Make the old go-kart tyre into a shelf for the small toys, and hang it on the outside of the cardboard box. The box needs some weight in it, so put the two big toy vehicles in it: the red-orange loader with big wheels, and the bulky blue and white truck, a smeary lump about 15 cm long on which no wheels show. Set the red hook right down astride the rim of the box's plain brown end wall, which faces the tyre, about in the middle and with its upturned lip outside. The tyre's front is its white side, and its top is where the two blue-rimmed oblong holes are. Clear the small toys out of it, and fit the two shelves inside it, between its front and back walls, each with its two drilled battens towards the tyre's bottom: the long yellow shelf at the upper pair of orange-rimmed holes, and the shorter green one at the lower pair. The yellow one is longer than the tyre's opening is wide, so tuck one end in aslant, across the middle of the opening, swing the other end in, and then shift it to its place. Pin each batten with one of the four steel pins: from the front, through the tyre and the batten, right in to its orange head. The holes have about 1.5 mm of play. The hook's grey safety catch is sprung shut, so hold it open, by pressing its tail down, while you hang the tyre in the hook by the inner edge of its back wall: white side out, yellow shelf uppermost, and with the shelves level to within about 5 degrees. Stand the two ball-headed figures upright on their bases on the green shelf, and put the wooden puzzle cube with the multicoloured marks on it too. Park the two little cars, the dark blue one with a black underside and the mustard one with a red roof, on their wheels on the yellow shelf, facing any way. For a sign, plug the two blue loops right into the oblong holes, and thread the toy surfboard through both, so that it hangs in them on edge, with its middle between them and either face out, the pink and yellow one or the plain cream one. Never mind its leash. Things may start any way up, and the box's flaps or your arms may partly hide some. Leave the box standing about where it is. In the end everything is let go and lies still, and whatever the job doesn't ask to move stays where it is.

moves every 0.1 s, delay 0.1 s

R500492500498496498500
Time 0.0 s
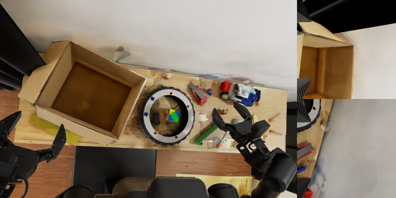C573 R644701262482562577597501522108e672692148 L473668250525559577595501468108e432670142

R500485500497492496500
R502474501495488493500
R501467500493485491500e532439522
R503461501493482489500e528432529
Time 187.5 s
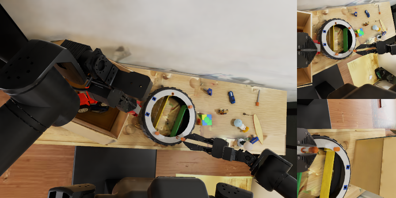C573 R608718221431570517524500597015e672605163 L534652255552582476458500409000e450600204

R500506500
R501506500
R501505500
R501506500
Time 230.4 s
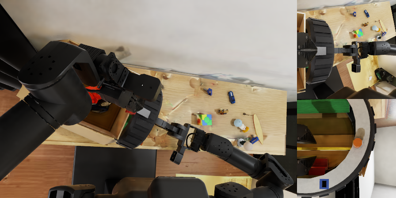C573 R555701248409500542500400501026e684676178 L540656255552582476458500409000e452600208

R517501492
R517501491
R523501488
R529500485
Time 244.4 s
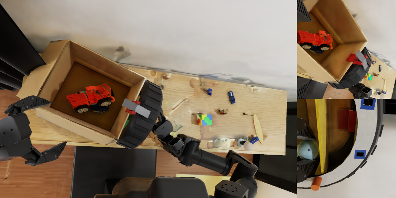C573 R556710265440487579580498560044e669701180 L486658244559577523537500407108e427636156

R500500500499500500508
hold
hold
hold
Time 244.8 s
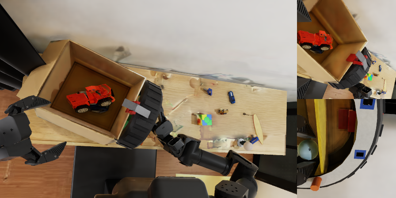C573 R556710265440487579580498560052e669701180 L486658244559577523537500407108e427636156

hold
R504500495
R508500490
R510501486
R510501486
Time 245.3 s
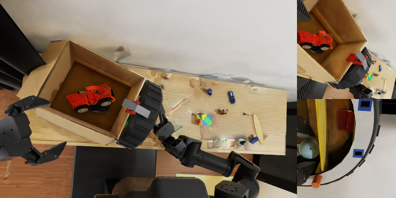C573 R558710263440487579580498560052e670699179 L486658244559577523537500407108e427636156

R513501483
R515501480
R518503475
R518502475
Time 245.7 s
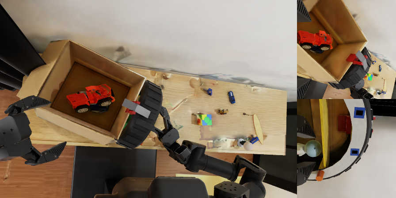C573 R563710257440487579580498560052e674694175 L486658244559577523537500407108e427636156

R515503478
R508502488
R507502490
R508500489
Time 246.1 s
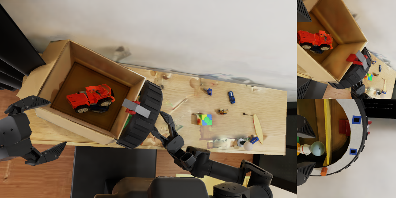C573 R570710249440487579580498560052e678688172 L486658244559577523537500407108e427636156

R508501488
R506501491
R505501493
R504501494
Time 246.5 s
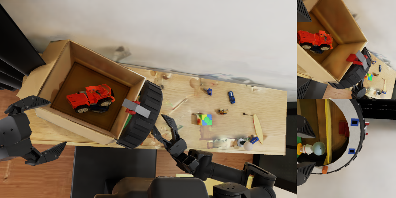C573 R572710245440487579580498560052e680685171 L486658244559577523537500407108e427636156

R503501494
R503501495
R504501495
R504501495
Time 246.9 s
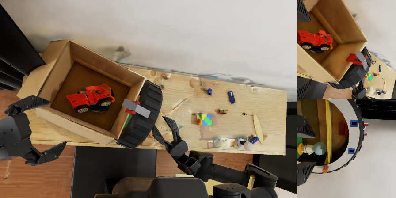C573 R574710243440487579580498560052e681684170 L486658244559577523537500407108e427636156

R502501496
R501501498
hold
hold
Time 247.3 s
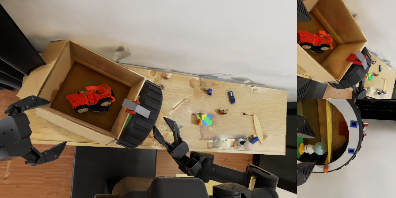C573 R575710242440487579580498560052e681682170 L486658244559577523537500407108e427636156

hold
R507501497499498498523
R513501496497497495523
R523501494494496492517
R528500492493495491506
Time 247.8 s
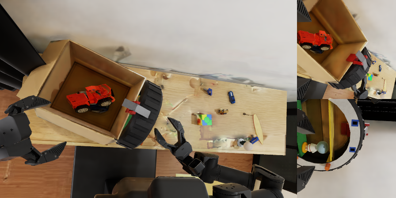C573 R579711241437493577578497563072e684674170 L486658244559577523537500407108e427636156

R543501488491493487500
R555502485488491483500
R562503483488492482500
R563502481489493483500
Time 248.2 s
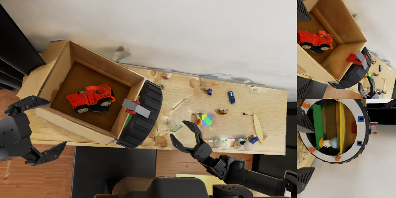C573 R597711236430516569569493572075e687643172 L486658244559577523537500407108e427636156

R564504480491494484500e478434519
R565504480492495486500e479452520
R563505477493498489500
R563504477495501492500
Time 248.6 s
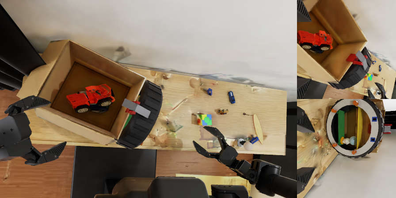C573 R622711228430537561562489578075e680618177 L486658244559577523537500407108e427636156

R562504474497503495500
R563504474499506496500
R560503473502510498500
R558502474504512500500
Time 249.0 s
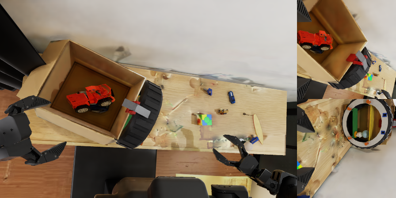C573 R648711218436543564566487574075e680618172 L486658244559577523537500407108e427636156

R552502475505514502500
R547502477506516503500
R550501475509522505500e485529414
R555502473511527507500e478537418
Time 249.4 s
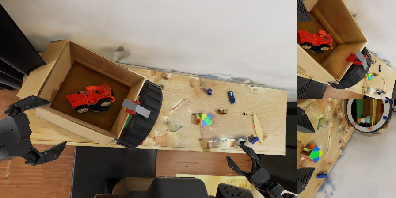C573 R668712208449538577579485560075e681627151 L486658244559577523537500407108e427636156

R559512471511529508500e478547431
R557522471511528507500e481552450
R551530476508522505500
R548533480506519504500
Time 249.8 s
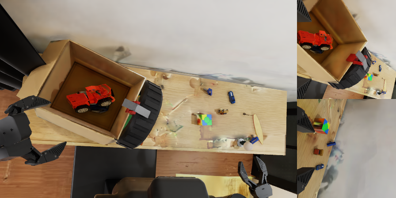C573 R692717196479524595596487525075e673643127 L486658244559577523537500407108e427636156

R539532485504515503500e474546470
R532528489504511502500e472543473
R527516493504509500500
R519511497503506500500
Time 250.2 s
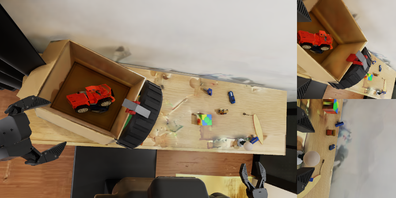C573 R707730189497519598599490505075e665660117 L486658244559577523537500407108e427636156

R510507498501503500500
R506504499e486511490
R502502500e487508490
R505497499
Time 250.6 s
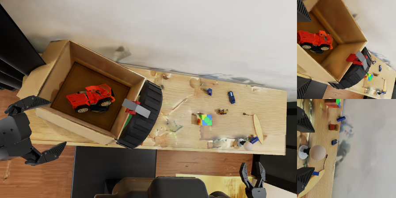C573 R710734188500519598600491502075e662666115 L486658244559577523537500407108e427636156

R502498501
hold
hold
R502505515500496500500
R504510529500491500500
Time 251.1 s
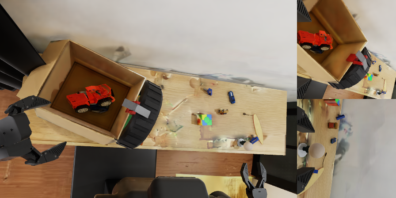C573 R711733189500518598599490502075e661668115 L486658244559577523537500407108e427636156

R503505523501494500500
R504505522501495500500e502516508
R503510526500493500500e503521512
R504504528501495499500
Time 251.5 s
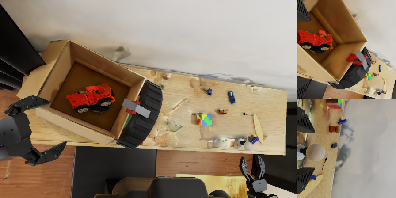C573 R712737198490519598599491512075e664673119 L486658244559577523537500407108e427636156

R501503521
R499505515
R498505513e497509501
R498503508500500500460e496507499
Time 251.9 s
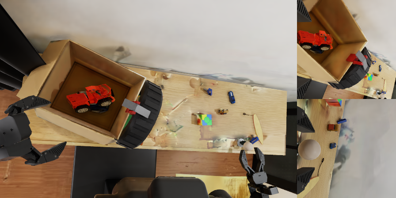C573 R712739205487518598598490515075e666676123 L486658244559577523537500407108e427636156

R502497503502501500460
R500499501501500500460
R501500501500500500460
R500500500500500500460
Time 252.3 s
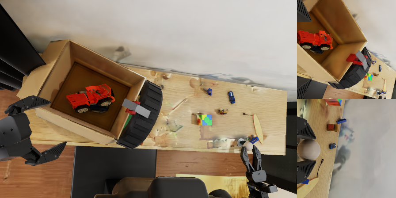C573 R712739207487518598598490515047e664678123 L486658244559577523537500407108e427636156

R500500500500500500460
R500500500500500500460
R500485500
R500470500
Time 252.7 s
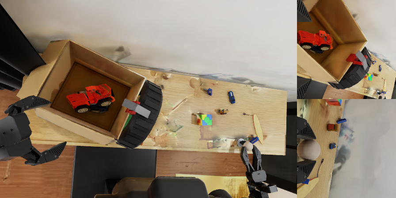C573 R712738207487518598598491515047e665676122 L486658244559577523537500407108e427636156

R500462500
R499463500
R499478500
R500493500
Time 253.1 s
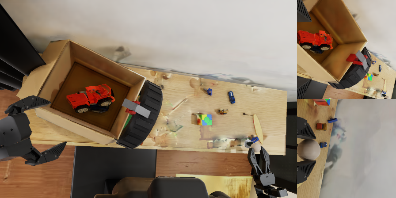C573 R712725207487517598598490515047e666664119 L486658244559577523537500407108e427636156

hold
hold
hold
R491497502500496500490
R482495505500492500490
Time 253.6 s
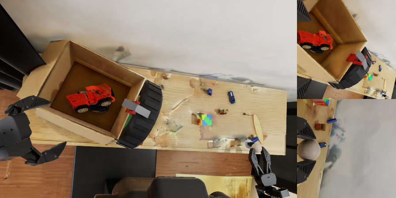C573 R711724207486518597598491516047e666663119 L486658244559577523537500407108e427636156

R471492508501487500490
R462490510501484500490
R451488513501480500490
R441487515500477500490
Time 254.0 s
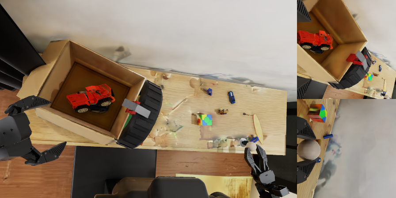C573 R698721210467517593593491534047e668660120 L486658244559577523537500407108e427636156

R438487516500477500490
R437488515501477500490
R437490515501478500490
R437491516501478500490
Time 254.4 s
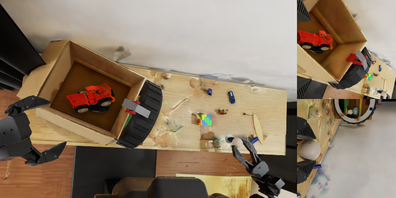C573 R673716217439517578577490563047e672655124 L486658244559577523537500407108e427636156

R438492516500480501490
R437493516500481501490
R436494514501481501490
R437495515501482501490
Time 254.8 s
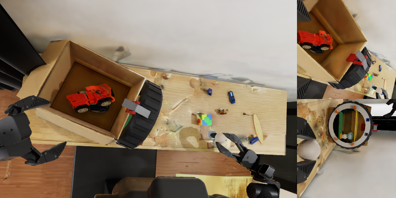C573 R650714222422516560559491580047e676653130 L486658244559577523537500407108e427636156

R437496515501483500490
R436496515501483500490
R436496515501483501490
R436497515501483501490e517505549
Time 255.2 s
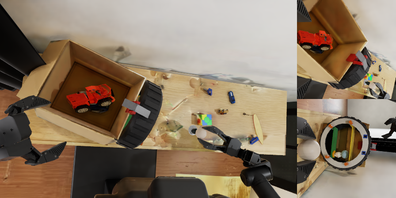C573 R622713229408516537536490593047e682655142 L486658244559577523537500407108e427636156

R436498515501483501490e516505557
R436499513501483500490
R436498513501482500490
R436497513501481501490
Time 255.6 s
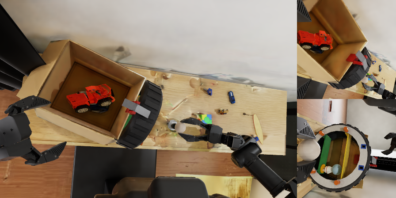C573 R596713235402515515514490599047e687658165 L486658244559577523537500407108e427636156

R452498509501481501490
R469500505501482500490
R483501505501487500490
R488500504501491500490e493507522
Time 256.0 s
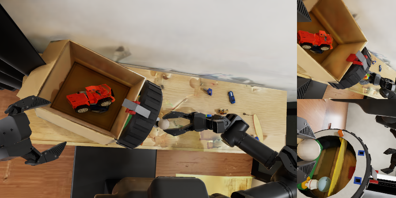C573 R579712239401514490489489599047e685661189 L486658244559577523537500407108e427636156

R493500502500495500490e496506509
R496500501500497500490
hold
hold
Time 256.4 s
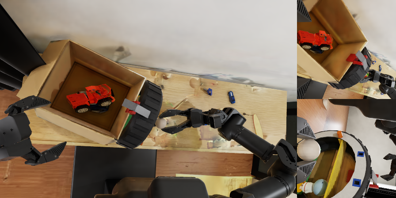C573 R576712239402514483482489598047e684662195 L486658244559577523537500407108e427636156

hold
hold
R491499498501500498490
R481499497501501495490
R477496495502500496490
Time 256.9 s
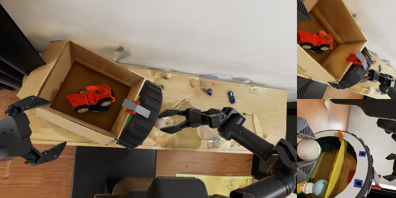C573 R574713239403517484482489598047e683662195 L486658244559577523537500407108e427636156

R477496495
R477498495
R476498495
R477498494
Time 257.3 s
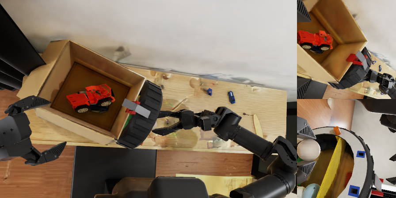C573 R565712238403520484482488598047e682661198 L486658244559577523537500407108e427636156

R477498494e496506507
R477499494e496507507
R476499496
R485499497
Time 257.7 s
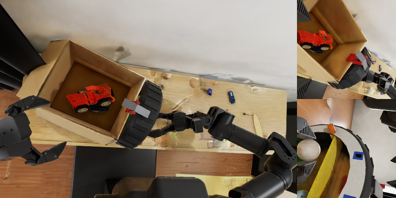C573 R557712236403520484481488597047e681663201 L486658244559577523537500407108e427636156

R488498498
R486497498
R486497498
R489496498
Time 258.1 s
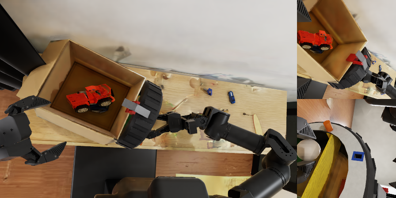C573 R550713235404521484481489598047e679664205 L486658244559577523537500407108e427636156

R491496499
R492497499
R493497499
R493496499
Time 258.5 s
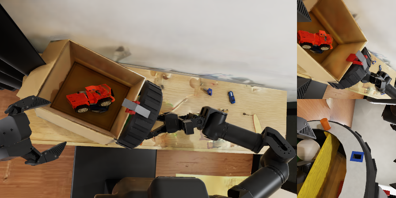C573 R548713235404521484481489598047e678665207 L486658244559577523537500407108e427636156

R494496499
R494497499
R494498499
R496498499
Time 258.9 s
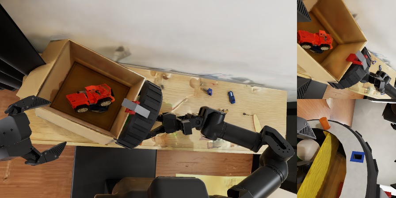C573 R546713234404521484481489598047e677665208 L486658244559577523537500407108e427636156

R498498499
R498497500
R498497500
R498497500
R499497500
R499497500
R499497500
R499497500
R499497500
R499497500500501500514
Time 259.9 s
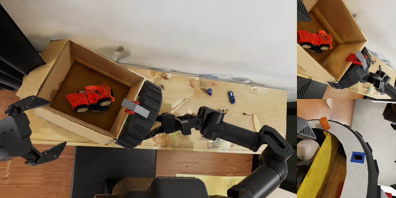C573 R545713234403520484481489598047e677665208 L486658244559577523537500407108e427636156

R499497500500501500510
R499498500500500500508
hold
R501502500
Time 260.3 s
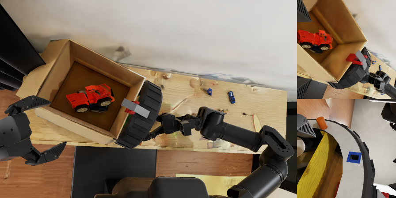C573 R545712234403520484482488598055e677665208 L486658244559577523537500407108e427636156

R501502500
R501502500
R507502501
R513502502
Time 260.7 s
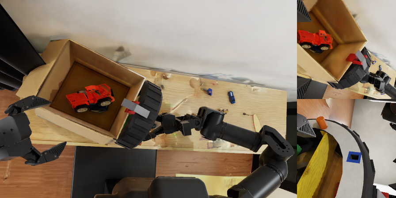C573 R545712234403520484481488598055e677665208 L486658244559577523537500407108e427636156

R516502504
R516503504
R516502503
R516502503
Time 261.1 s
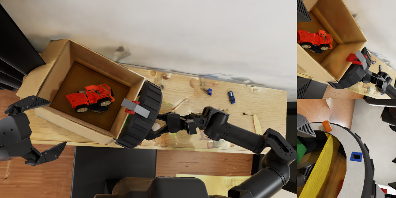C573 R551712235403520484481488598055e679664204 L486658244559577523537500407108e427636156

R523502505
R531503507
R534503508
R530503507
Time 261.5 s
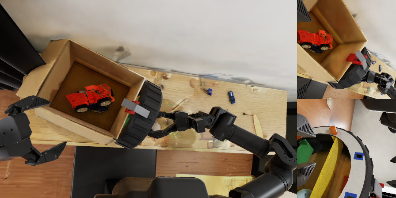C573 R561712236403520483481488597055e682663199 L486658244559577523537500407108e427636156

R524503505
R514502503e503503490
R511502503e502503491
R512502502
